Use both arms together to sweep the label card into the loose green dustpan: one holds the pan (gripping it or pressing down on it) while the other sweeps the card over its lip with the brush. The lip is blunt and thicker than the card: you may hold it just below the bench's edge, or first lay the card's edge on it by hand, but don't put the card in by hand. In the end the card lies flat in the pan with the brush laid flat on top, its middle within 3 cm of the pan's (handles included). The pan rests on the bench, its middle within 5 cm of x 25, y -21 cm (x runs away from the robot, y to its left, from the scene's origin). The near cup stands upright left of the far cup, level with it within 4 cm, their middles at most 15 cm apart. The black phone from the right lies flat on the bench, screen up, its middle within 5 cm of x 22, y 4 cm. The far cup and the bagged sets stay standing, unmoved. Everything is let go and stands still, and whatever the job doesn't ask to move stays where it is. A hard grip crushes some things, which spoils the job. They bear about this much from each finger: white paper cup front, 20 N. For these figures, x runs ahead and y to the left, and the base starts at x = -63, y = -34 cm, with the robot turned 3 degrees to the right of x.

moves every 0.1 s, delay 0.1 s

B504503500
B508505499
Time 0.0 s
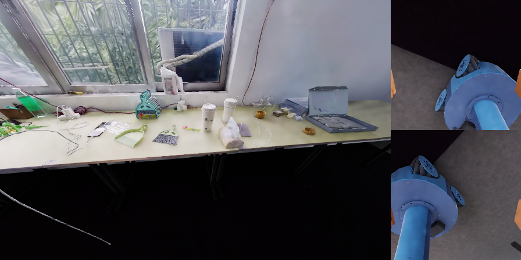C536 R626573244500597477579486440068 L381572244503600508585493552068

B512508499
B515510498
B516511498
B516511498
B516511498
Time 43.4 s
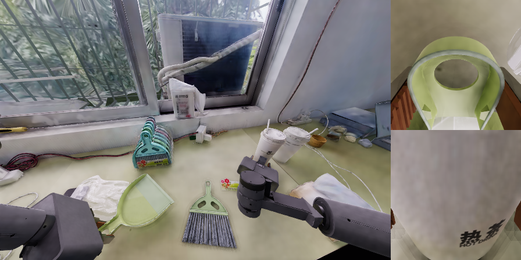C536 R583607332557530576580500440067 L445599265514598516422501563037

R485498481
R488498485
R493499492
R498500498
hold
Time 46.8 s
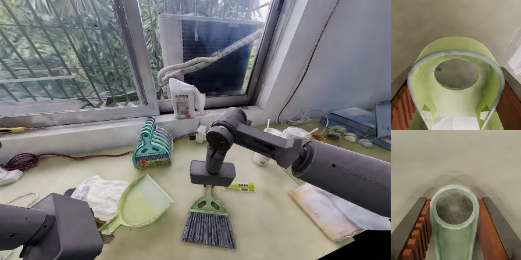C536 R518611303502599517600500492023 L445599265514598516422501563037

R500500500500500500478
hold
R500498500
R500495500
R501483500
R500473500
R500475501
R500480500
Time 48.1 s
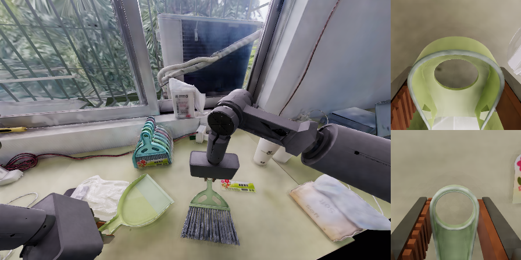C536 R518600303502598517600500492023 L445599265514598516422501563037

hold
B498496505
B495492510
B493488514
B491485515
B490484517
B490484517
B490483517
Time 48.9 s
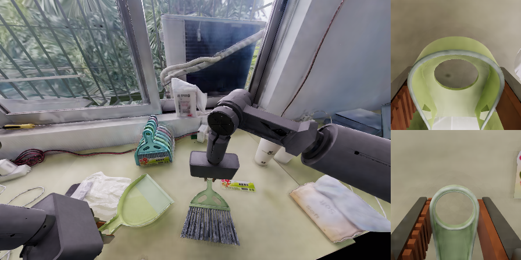C536 R518600303502598517600500492023 L445599265514598516422501563037

B490483517
B490483517
B490484517
B490484517
B491484518
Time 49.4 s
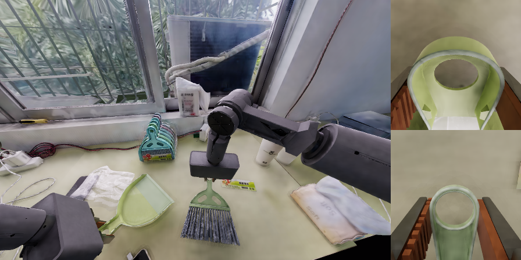C536 R518600303502598517600500492023 L445599265514598516422501563037

B491484518
B491483517
B490483517
B490483517
B490484517
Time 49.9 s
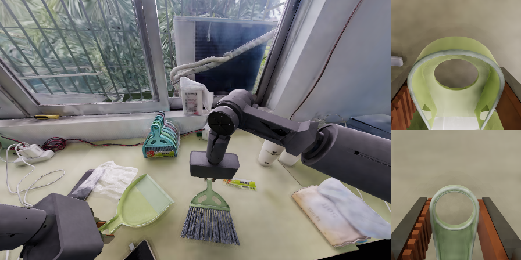C536 R518600303501598517600500492023 L445599265514598516422501563037

B490484518
B490484517
B490484517
B490484517
B490484517
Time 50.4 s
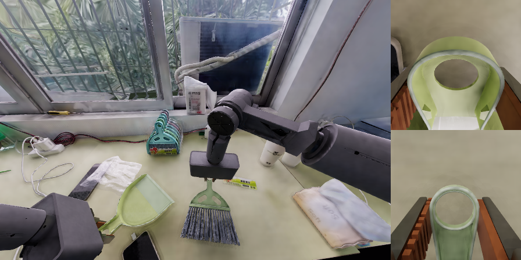C536 R518600303502598517600500492023 L445599265514598516422501563037

B490484518
B490483518
B490483518
B490483517
B490484517
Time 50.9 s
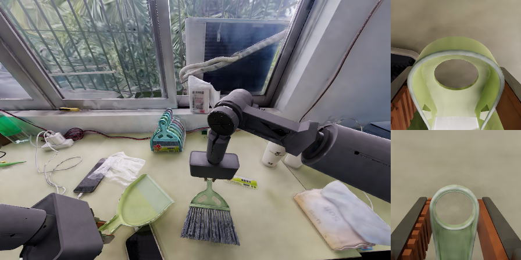C536 R518600303501598517600500492023 L445599265514598516422501563037

B490484517
B491484517
B491484517
B491484517
B490484517
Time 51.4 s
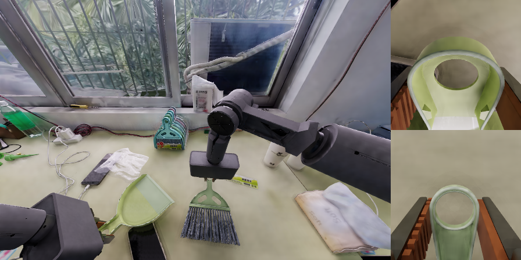C536 R518600303502598517600500492023 L445599265514598516422501563037

B490484517
B490484517
B490484518
B490484518
B490483517
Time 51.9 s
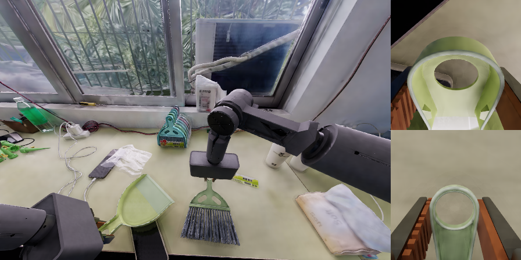C536 R518600303502598517600500492023 L445599265514598516422501563037

B490483517
B490483517
B490484517
B490484517
B490484517
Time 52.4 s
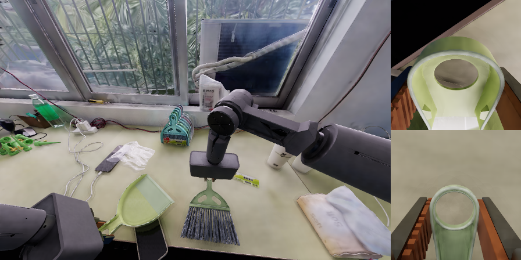C536 R518600303502598517600500492023 L445599265514598516422501563037

B490484517
B490484517
B490484518
B490484518
B490484518
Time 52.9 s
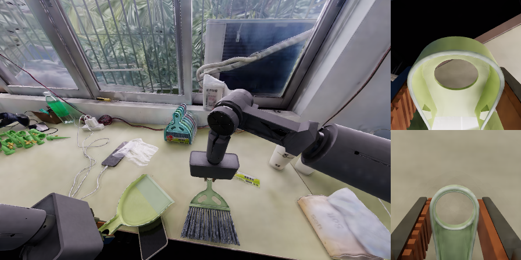C536 R518600303502598517600500492023 L445599265514598516422501563037

B490484517
B490484517
B490484517
B490484517
B490484517
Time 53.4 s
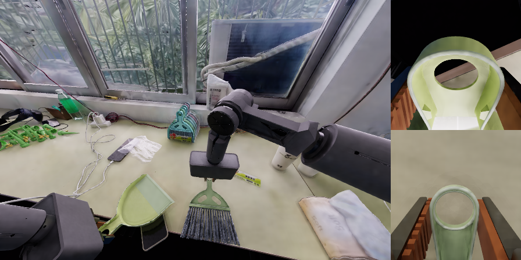C536 R518600303502598517600500492023 L445599265514598516422501563037

B490484517
B490484517
B490484518
B490484518
B490484518
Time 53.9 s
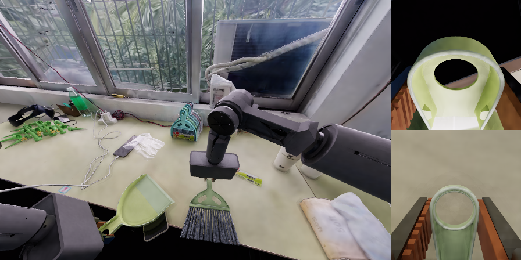C536 R518600303501598517600500492023 L445599265514598516422501563037

B490484517
B490484517
B490484517
B490484517
B490484517
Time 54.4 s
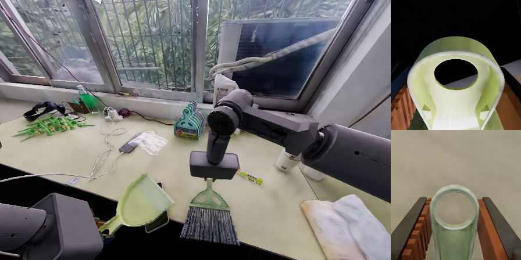C536 R518600303502598517600500492023 L445599265514598516422501563037

B490484517
B490484518
B490484518
B490484517
B490484517
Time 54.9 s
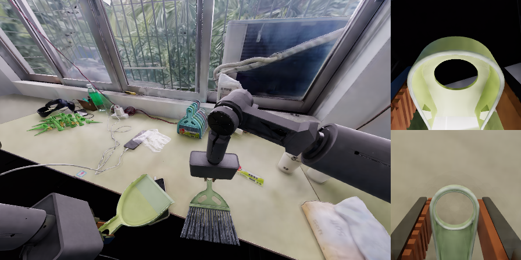C536 R518600303502598517600500492023 L445599265514598516422501563037

B490484517
B490484517
B490484518
B490484518
B490484518
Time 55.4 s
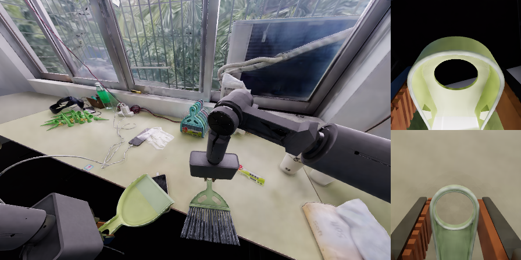C536 R518600303502598517600500492023 L445599265514598516422501563037

B490484517
B490484517
B490484517
B490484517
B490484517
